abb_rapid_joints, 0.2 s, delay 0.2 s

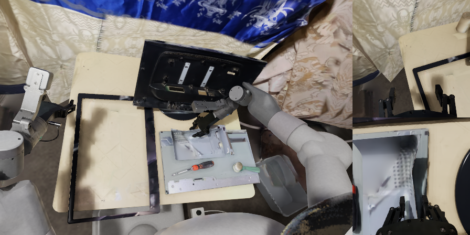R joints 66 35 -103 -48 37 -3 70, 426 -195 49, -25 46 -85, 97 9 -23, 31. L joints 3 15 -21 -116 13 55 -50, 466 323 236, 79 -20 -58, -25 -97 -2, 70. Camera 140 197 871, 37 -33 -87, -13 -94 31
T_ROB_R: MoveAbsJ [66.4,35.0,-103.1,-47.8,36.8,-2.6,69.5], vmax, fine, tool0;
T_ROB_R: g_MoveTo 31.3;
T_ROB_L: MoveAbsJ [3.0,15.5,-20.9,-116.4,13.2,55.5,-50.3], vmax, fine, tool0;
T_ROB_L: g_MoveTo 70.4;

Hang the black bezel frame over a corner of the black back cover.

T_ROB_R: MoveAbsJ [69.1,37.5,-102.8,-49.3,36.9,-2.2,72.3], vmax, fine, tool0;
T_ROB_R: g_MoveTo 32.3;
